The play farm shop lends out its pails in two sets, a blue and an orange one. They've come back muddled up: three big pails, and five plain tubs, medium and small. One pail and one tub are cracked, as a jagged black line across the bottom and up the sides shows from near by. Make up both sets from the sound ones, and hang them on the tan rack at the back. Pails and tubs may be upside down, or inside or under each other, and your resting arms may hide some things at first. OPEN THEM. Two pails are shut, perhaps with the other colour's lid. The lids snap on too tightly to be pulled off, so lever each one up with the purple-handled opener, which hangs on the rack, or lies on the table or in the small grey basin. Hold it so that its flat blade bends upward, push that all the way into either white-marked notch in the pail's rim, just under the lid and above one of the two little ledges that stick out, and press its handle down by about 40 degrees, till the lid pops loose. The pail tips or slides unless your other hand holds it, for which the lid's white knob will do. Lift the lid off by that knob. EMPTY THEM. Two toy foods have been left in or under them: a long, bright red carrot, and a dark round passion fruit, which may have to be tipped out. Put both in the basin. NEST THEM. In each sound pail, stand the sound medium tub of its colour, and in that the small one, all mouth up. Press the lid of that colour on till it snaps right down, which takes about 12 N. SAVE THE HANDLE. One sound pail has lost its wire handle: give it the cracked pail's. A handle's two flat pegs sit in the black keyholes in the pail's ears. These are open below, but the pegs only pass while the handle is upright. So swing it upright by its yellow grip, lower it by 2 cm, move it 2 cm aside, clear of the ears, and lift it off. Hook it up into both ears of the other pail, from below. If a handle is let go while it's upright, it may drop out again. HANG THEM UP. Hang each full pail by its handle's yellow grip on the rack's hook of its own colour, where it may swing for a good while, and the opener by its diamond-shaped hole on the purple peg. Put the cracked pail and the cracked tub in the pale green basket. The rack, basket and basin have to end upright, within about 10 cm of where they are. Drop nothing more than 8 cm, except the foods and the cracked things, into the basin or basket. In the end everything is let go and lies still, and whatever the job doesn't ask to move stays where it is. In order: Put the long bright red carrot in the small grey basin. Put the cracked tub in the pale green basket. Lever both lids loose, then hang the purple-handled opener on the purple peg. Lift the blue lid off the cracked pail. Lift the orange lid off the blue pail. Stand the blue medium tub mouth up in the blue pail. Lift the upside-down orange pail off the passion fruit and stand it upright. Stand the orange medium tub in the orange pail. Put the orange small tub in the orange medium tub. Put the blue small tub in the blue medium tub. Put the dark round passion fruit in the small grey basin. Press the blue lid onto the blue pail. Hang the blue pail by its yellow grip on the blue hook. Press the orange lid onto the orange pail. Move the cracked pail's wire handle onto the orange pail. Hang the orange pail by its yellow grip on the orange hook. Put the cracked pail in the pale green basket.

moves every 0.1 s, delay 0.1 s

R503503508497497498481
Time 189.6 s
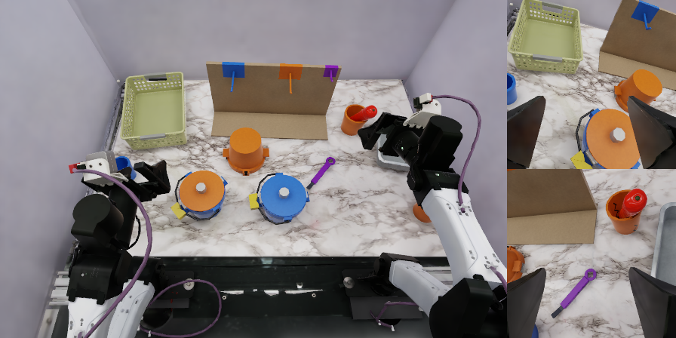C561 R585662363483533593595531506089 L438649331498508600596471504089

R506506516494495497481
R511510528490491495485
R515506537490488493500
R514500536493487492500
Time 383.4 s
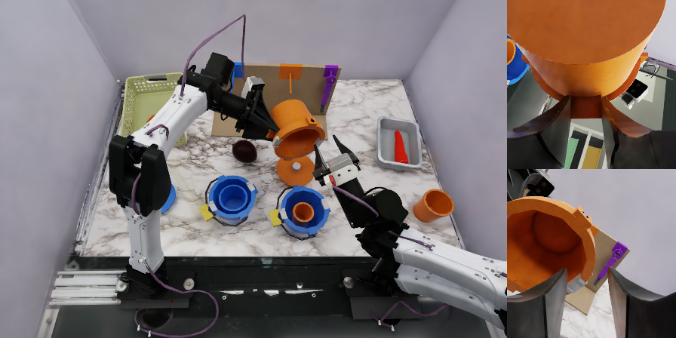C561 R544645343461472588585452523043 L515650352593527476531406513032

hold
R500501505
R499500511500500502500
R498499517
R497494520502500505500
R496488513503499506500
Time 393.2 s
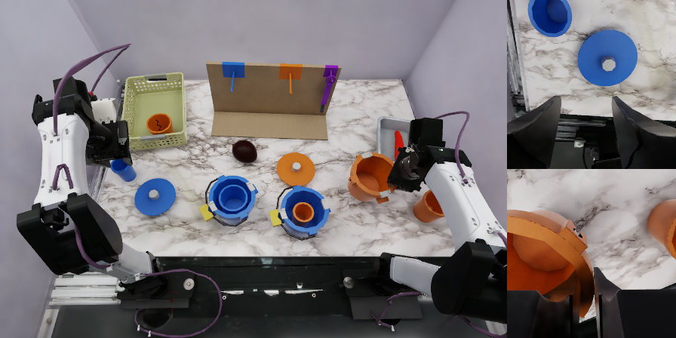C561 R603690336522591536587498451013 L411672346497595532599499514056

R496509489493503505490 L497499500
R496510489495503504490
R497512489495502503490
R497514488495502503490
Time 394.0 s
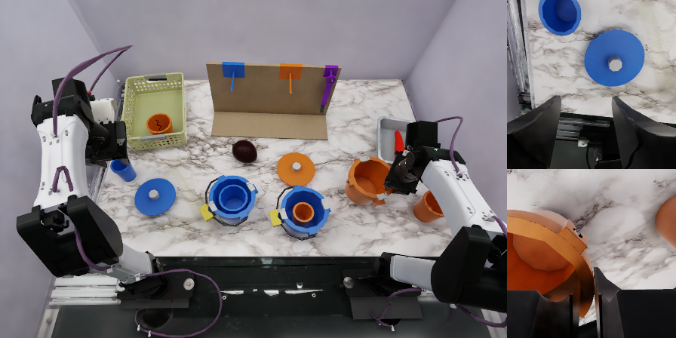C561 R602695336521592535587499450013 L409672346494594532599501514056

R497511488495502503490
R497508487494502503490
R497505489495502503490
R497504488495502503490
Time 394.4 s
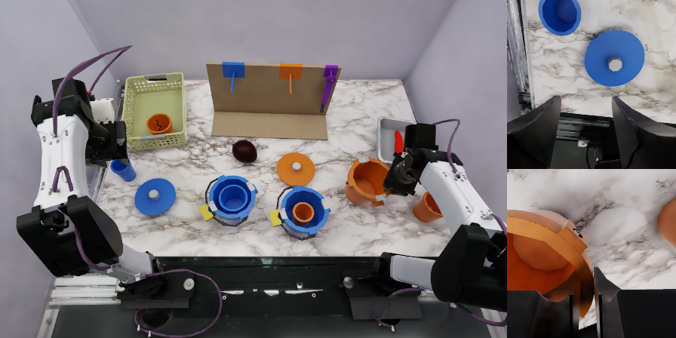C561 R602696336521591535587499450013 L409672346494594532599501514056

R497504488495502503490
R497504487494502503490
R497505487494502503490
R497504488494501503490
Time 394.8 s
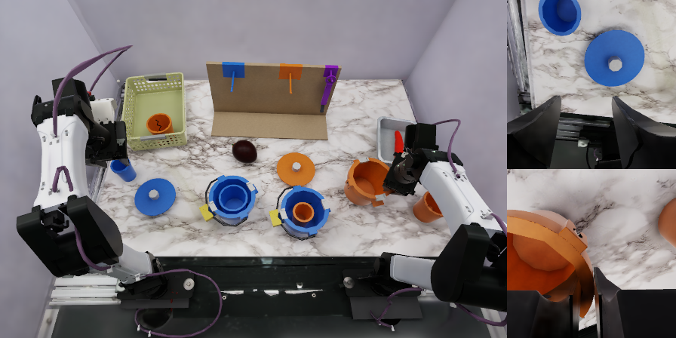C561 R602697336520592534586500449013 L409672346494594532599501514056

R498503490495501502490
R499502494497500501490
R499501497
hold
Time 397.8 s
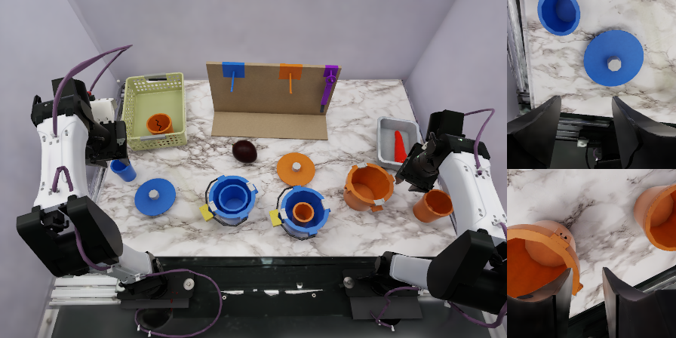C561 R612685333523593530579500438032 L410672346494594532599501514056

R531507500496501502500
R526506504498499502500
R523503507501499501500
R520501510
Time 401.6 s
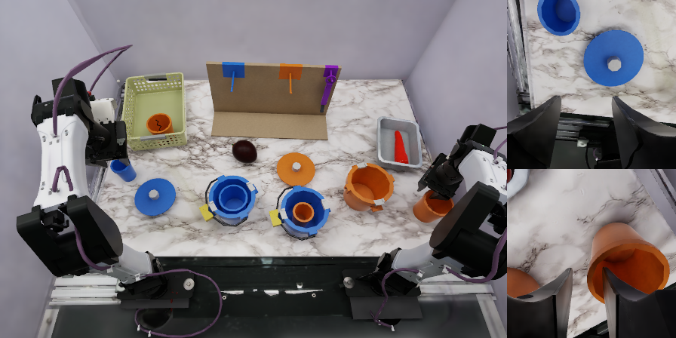C561 R630699335523594525574500433032 L410672346494594532599501514056

R496510492
R495510492
R495510491498500502500
R496508492
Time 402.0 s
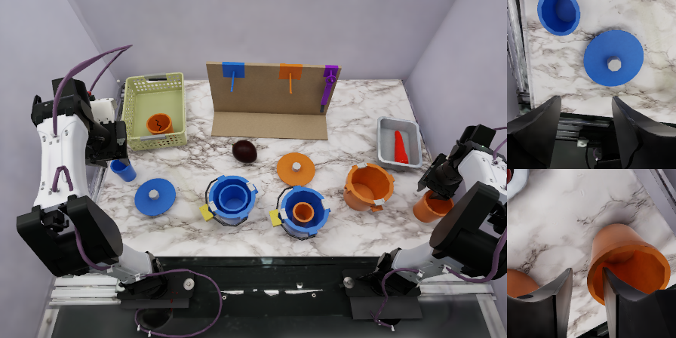C561 R630700334523594525574500433032 L410672346494594532599501514056

R498504496
hold
hold
hold
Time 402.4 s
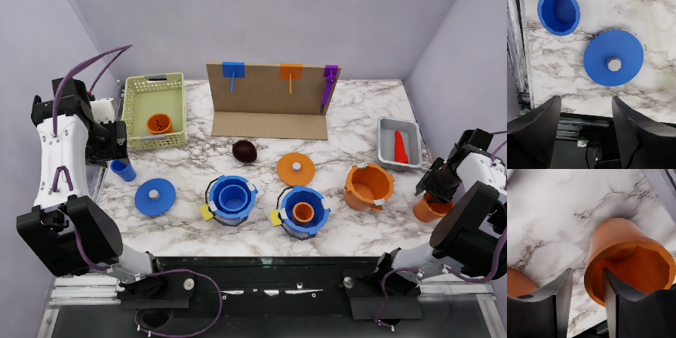C561 R629701333521595524574500433032 L410672346494594532599501514056

hold
hold
R500499500500500500468
R500499500500500500468
R500499500500500500479
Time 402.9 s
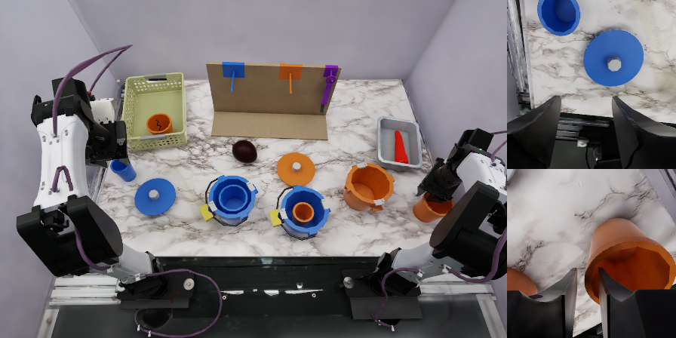C561 R629701333521595524574500433008 L410672346494594532599501514056

R500499500500500500493
R500499500500501500493
R500499500500500500493
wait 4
R500496500
R500493500
R500487500
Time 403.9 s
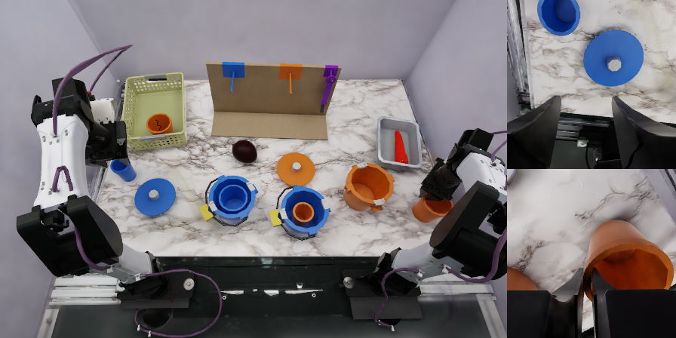C561 R629701333521595524574500433008 L410672346494594532599501514056

R500482501
R500470502
R499461503
R490448505
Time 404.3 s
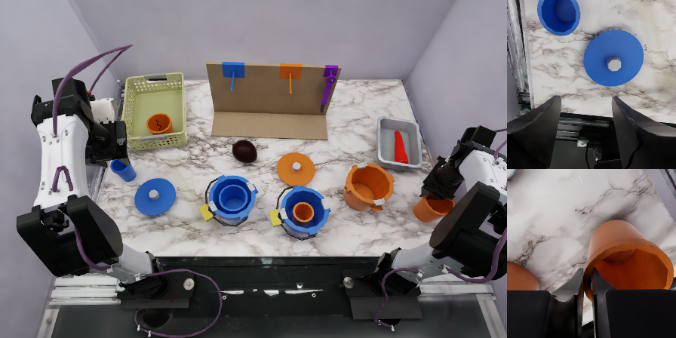C561 R629696333521595523574500433008 L410672346494594532599501514056

R479439506
R465438508
R456441507
R450449505497503501493
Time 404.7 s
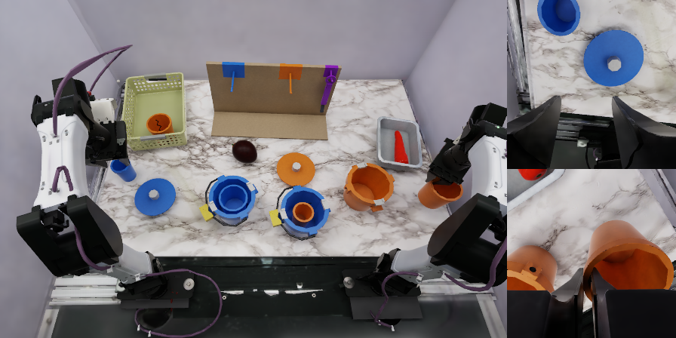C561 R622678339521594528577502436008 L410672346495594532599501514056

R448455503496505501493
R451464502496506500493
R456472502495507499493
R463481502495508499493
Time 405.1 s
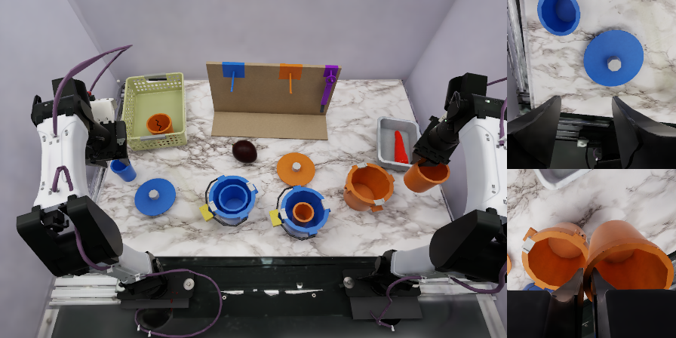C561 R606664342519594530578504438008 L410672346495594532599501514056

R464489504494508499493
R463492506495507498493
R463493507496506498493
R476495504497506497493
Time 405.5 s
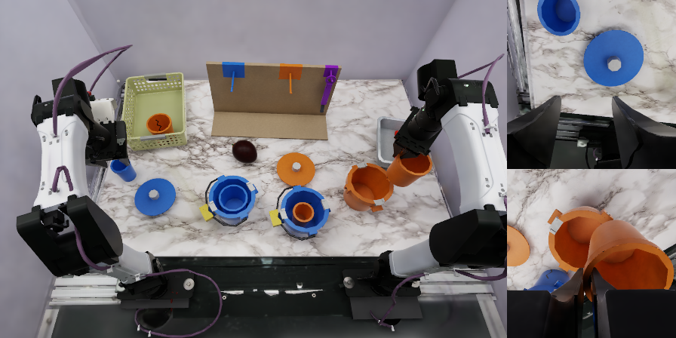C561 R592661345518595526577503437008 L410672346495594532599501514056

R484503503498506497493
R489510502499506497493
R488513504499505496493
R487516505498504497493
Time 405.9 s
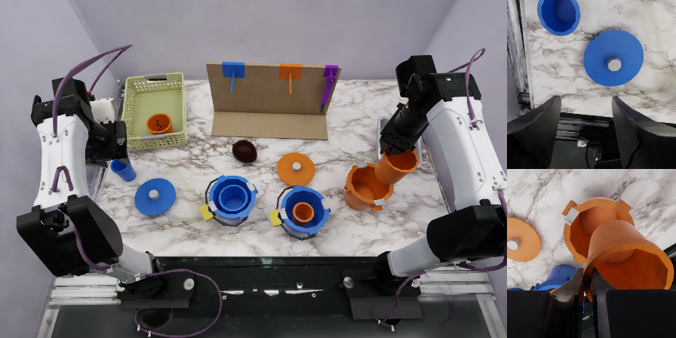C561 R586661346519595525576502435008 L410672346495594532599501514056

R489516506499503497493
R493515506499504497493
R497513505499503496493
R498513505499503496493
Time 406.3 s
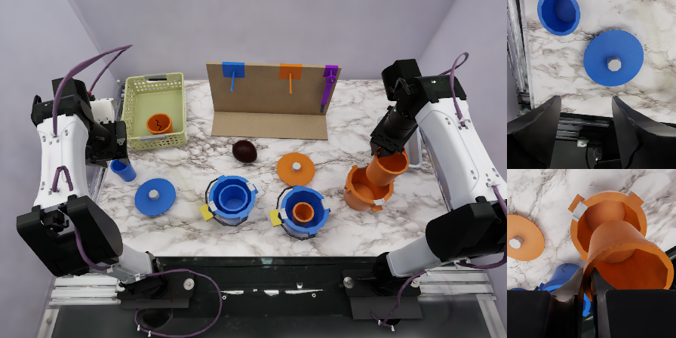C561 R583664346519595525575502434008 L410672346495594532599501514056

R500514504499502496493
R501516503499502496493
R501516503499501496493
R501512503499501496493
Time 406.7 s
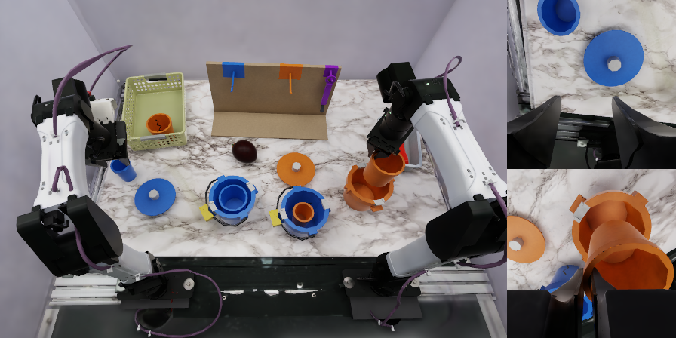C561 R582666347519595524574502433008 L410672346495594532599501514056

R501508504500501496493
R502506503500501496493
R502506502500502497493
R503506501499502497493
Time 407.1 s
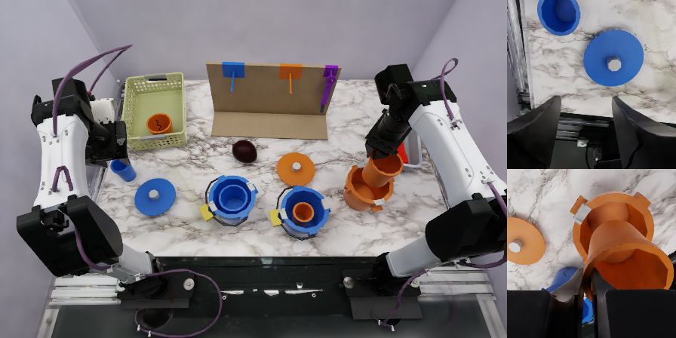C561 R582667347519595524575502433008 L410672346495594532599501514056

R503506501499501497493
R502504501499501497493
R501504501
R501503501
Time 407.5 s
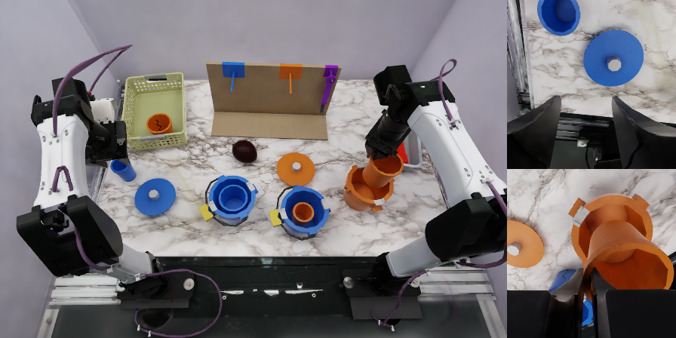C561 R582668347521595524574500433008 L410672346495594532599501514056

hold
hold
hold
hold
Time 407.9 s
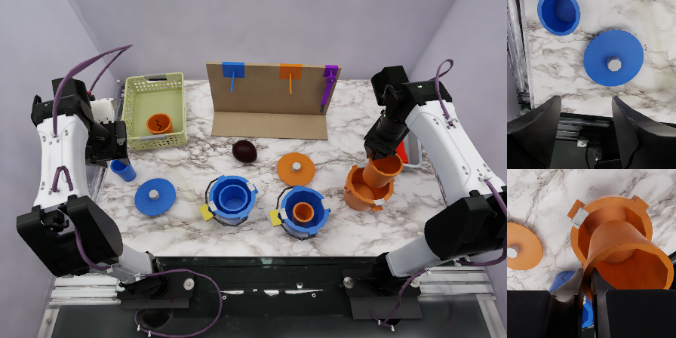C561 R582669348522595523574499433008 L410672346495594532599501514056

R500505498
R499510495
R499523494
R498529494
R498533497503500501493
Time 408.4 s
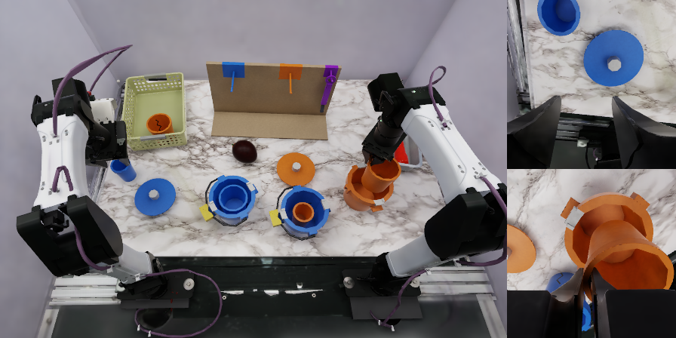C561 R583677345523596518574495432008 L410672346495594532599501514056

R497532502506500501493
R497521507507500501493
R497518508507500501493
R498514508507499501493
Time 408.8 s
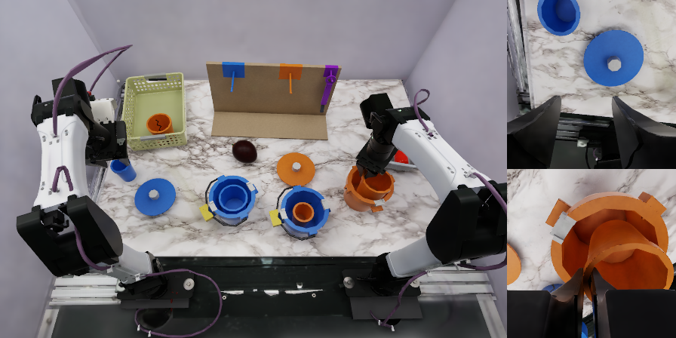C561 R583687344523596517573495432008 L410672346495594532599501514056

R498515506506499501493
R498513505505499501493
R498507506505499501493
R498505506505499501493
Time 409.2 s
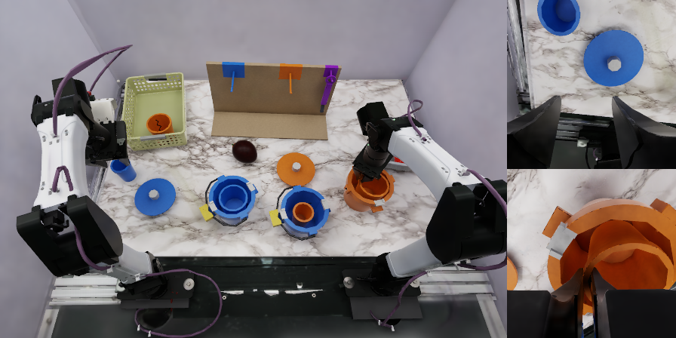C561 R583694344523595519573496432008 L410672346495594532599501514056

R498504505504499501493
R499505503503499501493
R499505503
R499504502
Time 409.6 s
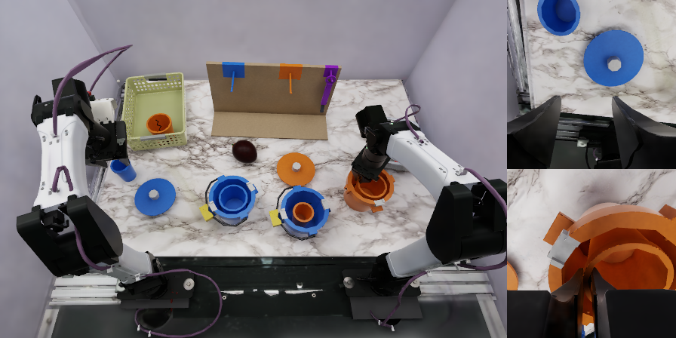C561 R582697345523595521573498432008 L410672346495594532599501514056

R499503502
R499503502
R499502502
hold
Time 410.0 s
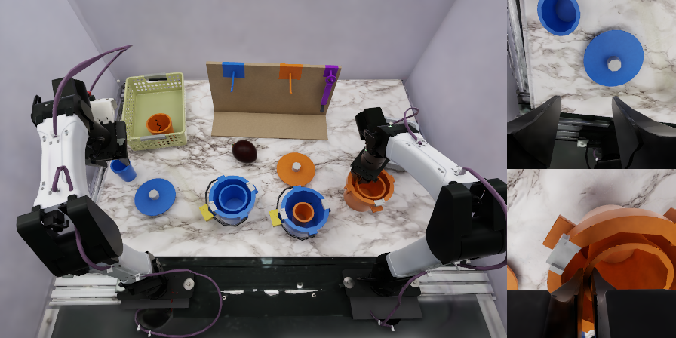C561 R582698345523595522573498432008 L410672346495594532599501514056

hold
hold
hold
hold
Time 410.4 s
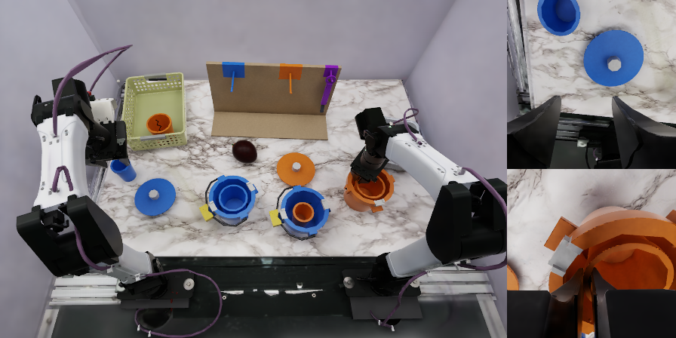C561 R582699345523595523573499432008 L410672346495594532599501514056

hold
R499499499500500500514
R499499499500499500507
R499499499500500500506
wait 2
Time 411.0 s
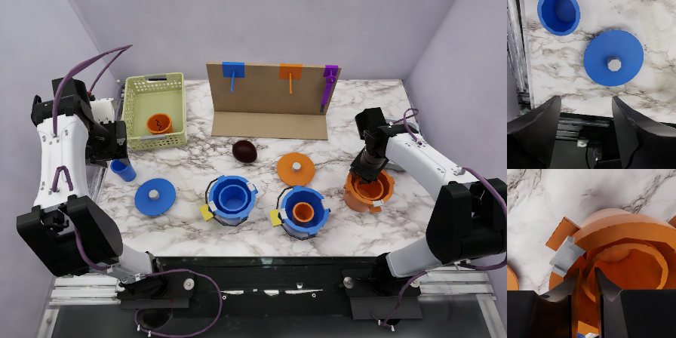C561 R582699345523595523573499432014 L410672346495594532599501514056

hold
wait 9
R500495500
R500491500
R500483501
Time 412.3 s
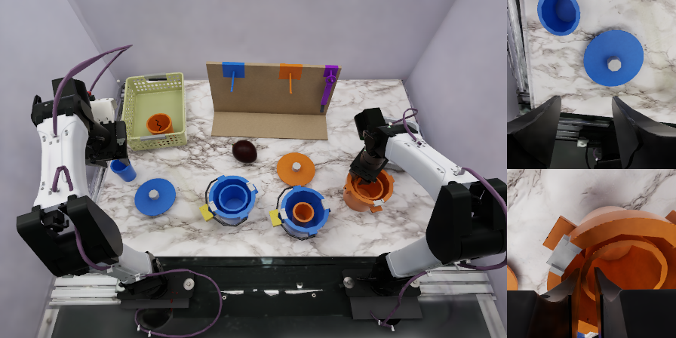C561 R582699344523595522574498433014 L410672346495594532599501514056

R501475503
R494467501502497501507
R488464497503495501507
R477469487502490501505
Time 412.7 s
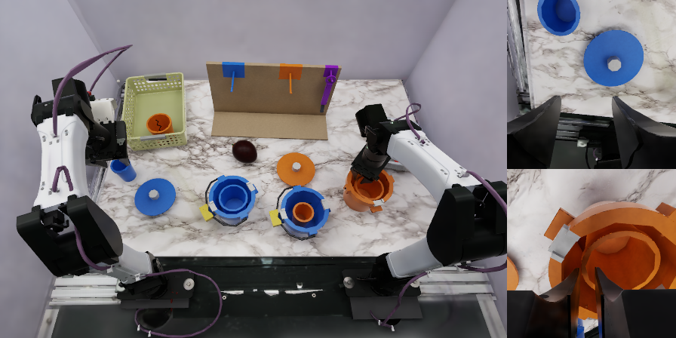C561 R581692344522595522575498434020 L410672346495594532599501514056

R469475481501488500500
R468481479501488500500
R467484479501488500500
R468485479501489500500
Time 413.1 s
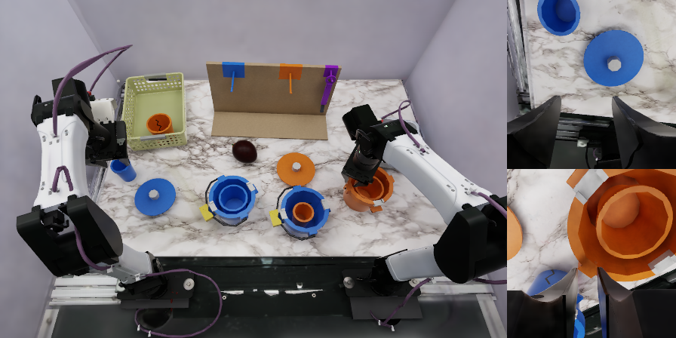C561 R570687337518595526585499447021 L410672346495594532599501514056

R470486480501490500500
R470487479501490499500
R469487480502490499500
R470487482503491500500
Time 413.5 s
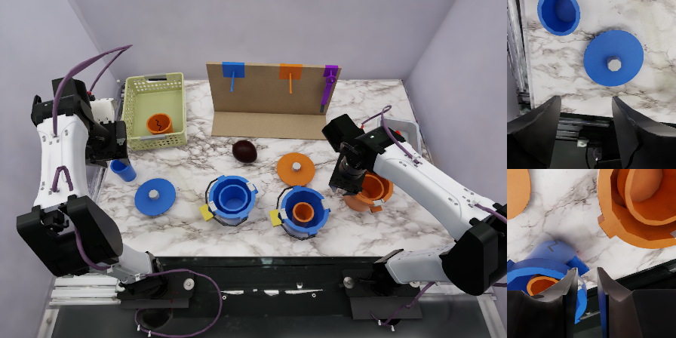C561 R559685328514595527592498460021 L410672346495594532599501514056

R471488485503492500500
R476491489503494500500
R479493493503495500500
R483495495503496500500
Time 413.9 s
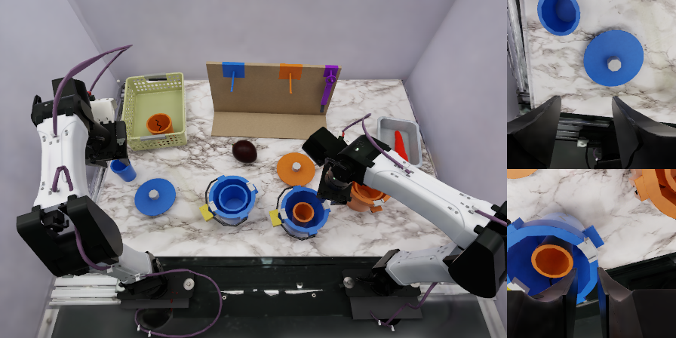C561 R551684322510595528596498471021 L410672346495594532599501514056

R486495498503497500500
R488495500503498500500
R491496503
R493498504503500500500
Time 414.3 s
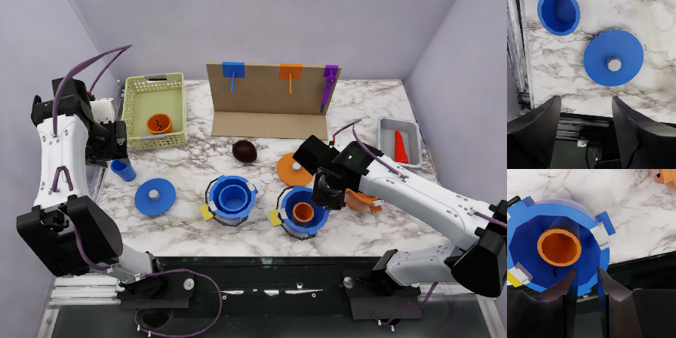C561 R547684319509595529597499476021 L410672346495594532599501514056

R494500505503499500500
R493503505503499499500
R493505505502498499500
R494506505
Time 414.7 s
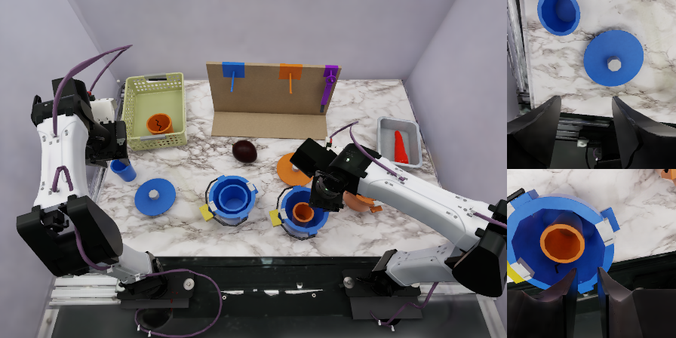C561 R545684318508595530598499478021 L410672346495594532599501514056

R496506506
R498506506
R498506506
R499506506
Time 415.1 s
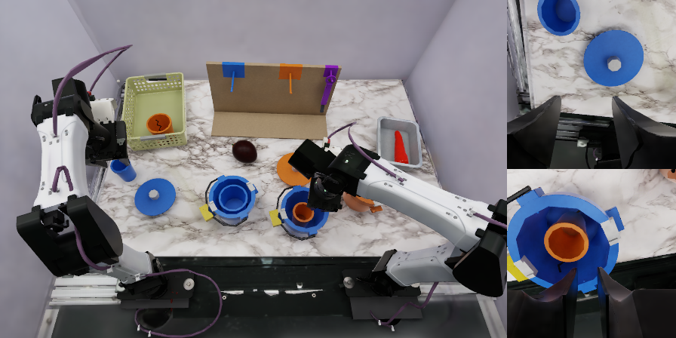C561 R545684318507595531598500479021 L410672346495594532599501514056

R499506506
R499505505
R500503504
R501501502
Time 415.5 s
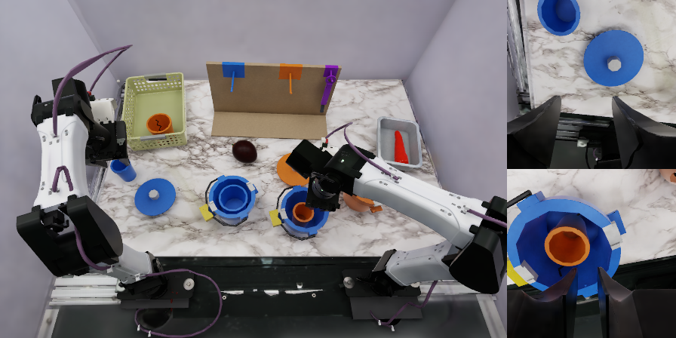C561 R544685319508595531598498479021 L410672346495594532599501514056

hold
hold
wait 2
R499507499
R498515499501499501500
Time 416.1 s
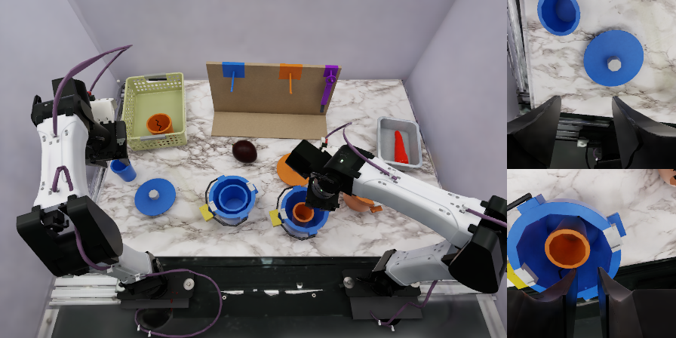C561 R544685319509595531598498478021 L410672346495594532599501514056

R498523499
R497524500
R495517502
R493513503502500503500
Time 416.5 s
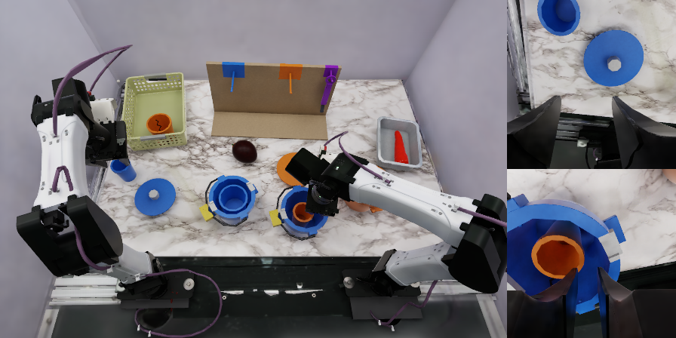C561 R546693318510595530598497478021 L410672346495594532599501514056

R493511503502500503500
R494511503
R495511502
R496509501
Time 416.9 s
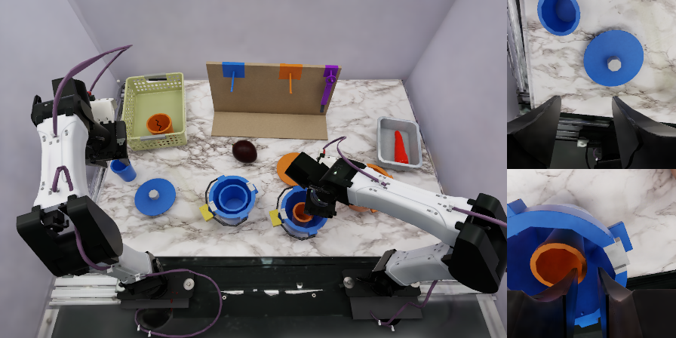C561 R545697319509594532598498478021 L410672346495594532599501514056

R496509501
R497509501
R497509501
R497507500
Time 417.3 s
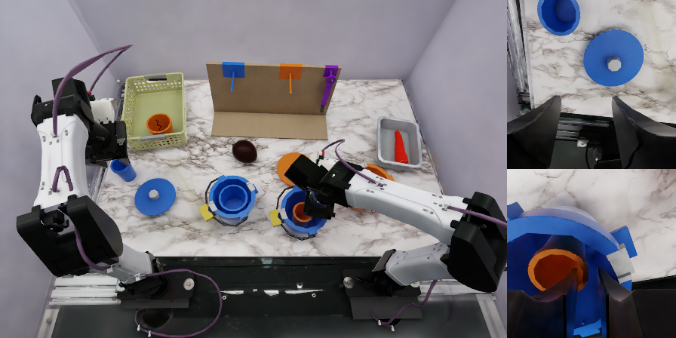C561 R545699319508594532598499478021 L410672346495594532599501514056

R497504500
R497501500
R497501500
R498501500
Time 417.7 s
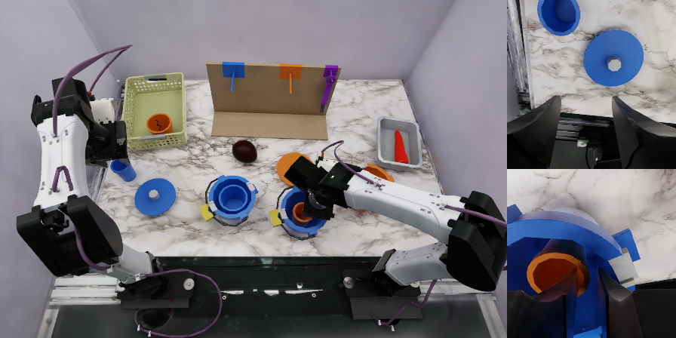C561 R545700319508594532598499478021 L410672346495594532599501514056

R498501500
hold
hold
hold
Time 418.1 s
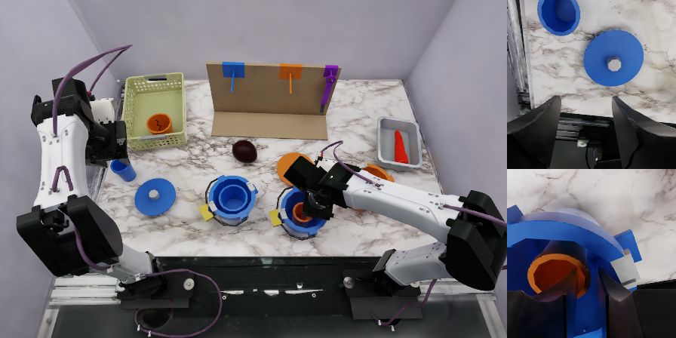C561 R544700319508594532598499478021 L410672346495594532599501514056

hold
R500500500500500500479
R500500500500500500479
R500500499500500500487
R499500499499500500493
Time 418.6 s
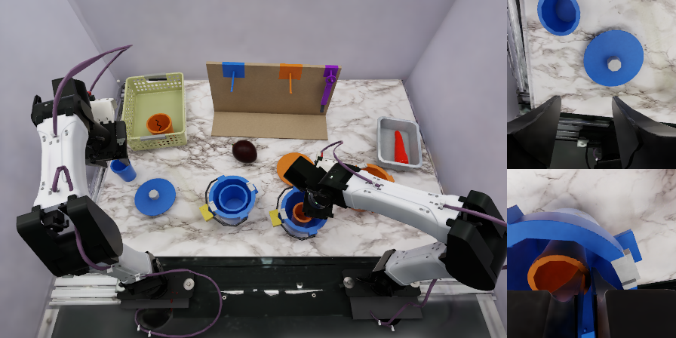C561 R544700319508594532598499478008 L410672346495594532599501514056

R499500499499500500493
R500500499499500500493
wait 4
R500487499
R500475499
R499452500
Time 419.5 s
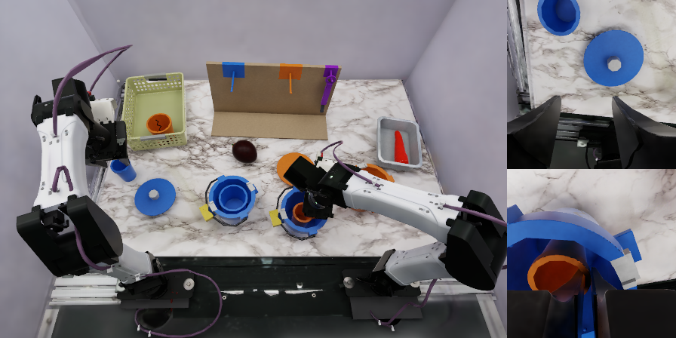C561 R545699319509595531598498478008 L410672346495594532599501514056

R498434501
R500423499
R506422495
R521428495
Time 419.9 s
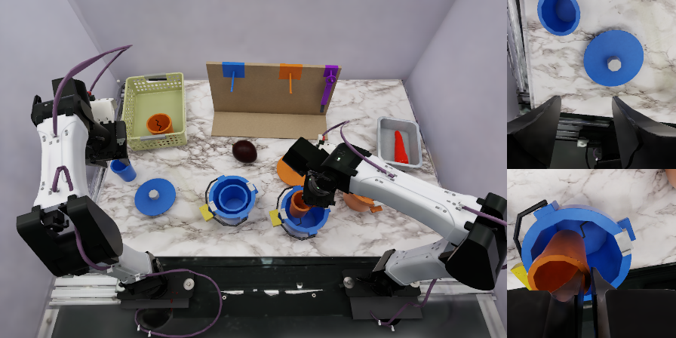C561 R541679322506594534598502478008 L410672346495594532599501514056

R534435498497499497493
R547458502496499496493
R554474507496498496493
R555486507497497496493
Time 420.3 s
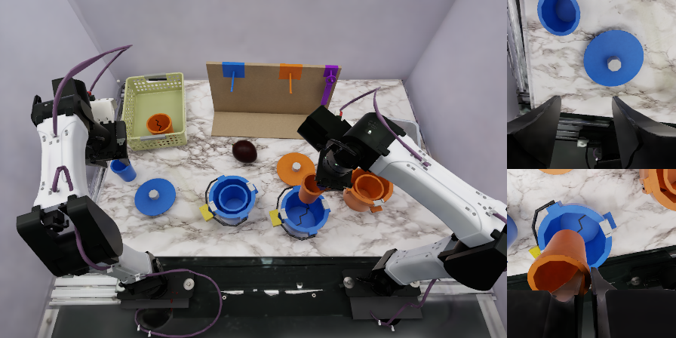C561 R550664325508594533597500474008 L410672346495594532599501514056

R537488503499495499493
R534491504501494500493
R535496506501493501493
R542500511501494501493
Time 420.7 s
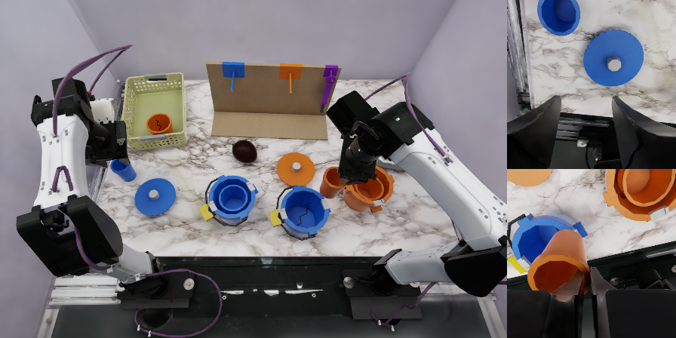C561 R562662327510595530597498475008 L410672346495594532599501514056

R533500510502495501493
R529501512503494502493
R529502514504493502493
R537505517504494502493
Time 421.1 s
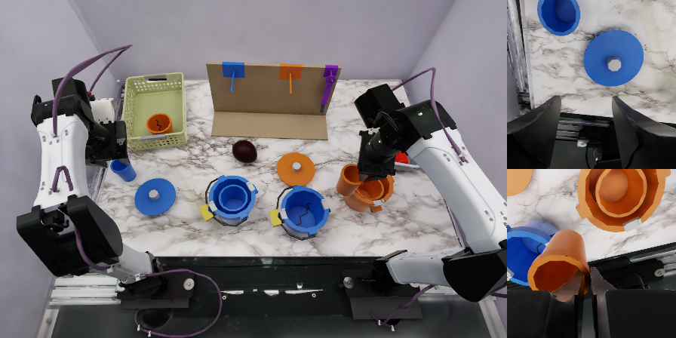C561 R573664330510596528597498475008 L410672346495594532599501514056

R530502514504495502493
R525502513505493502493
R522502513505492502493
R523504514505493502493
